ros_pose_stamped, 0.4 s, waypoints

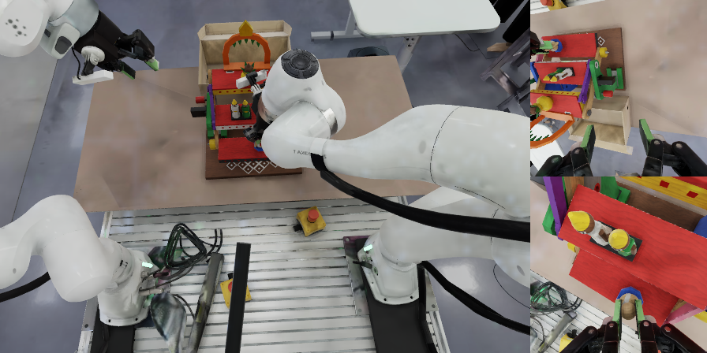R 287 -35 189, 18 21 -96, 49 -86 -10, 21. L 382 238 369, 14 -34 -93, 1 94 -34, 59. Camera -193 -21 939, 43 -2 -90, -7 -100 -1
right_pose: {position: {x: 0.2873, y: -0.0348, z: 0.1887}, orientation: {x: -0.959, y: -0.248, z: -0.112, w: 0.081}}
right_gripper: {position: 0.0209}
left_pose: {position: {x: 0.3821, y: 0.2385, z: 0.3691}, orientation: {x: -0.007, y: 0.982, z: -0.175, w: 0.071}}
left_gripper: {position: 0.0593}

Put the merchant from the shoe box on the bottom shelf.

right_pose: {position: {x: 0.2884, y: -0.0346, z: 0.1774}, orientation: {x: -0.959, y: -0.249, z: -0.114, w: 0.076}}
right_gripper: {position: 0.0000}
left_pose: {position: {x: 0.3820, y: 0.2383, z: 0.3691}, orientation: {x: -0.007, y: 0.982, z: -0.174, w: 0.072}}
left_gripper: {position: 0.0591}
